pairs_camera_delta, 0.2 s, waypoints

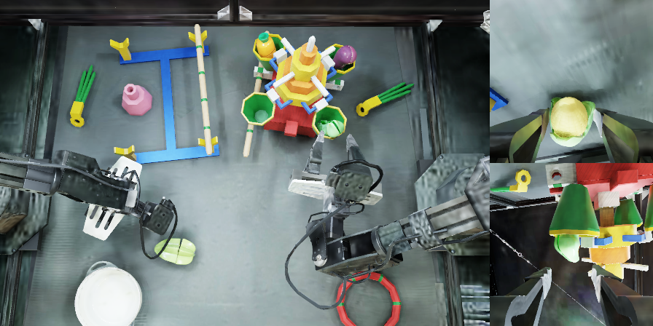R 160 -43 786, 13 -90 41, -98 -17 -6, 42. L -277 68 893, -33 11 94, -39 89 -24, 45. Camera 908, 0 -26 -97

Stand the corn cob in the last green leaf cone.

R: rotation rx=+0.0 ry=+0.0 rz=+0.1 grip=-1 | L: position x=+1 y=-8 z=-27 rotation rx=-0.1 ry=+0.4 rz=+0.4 grip=-45
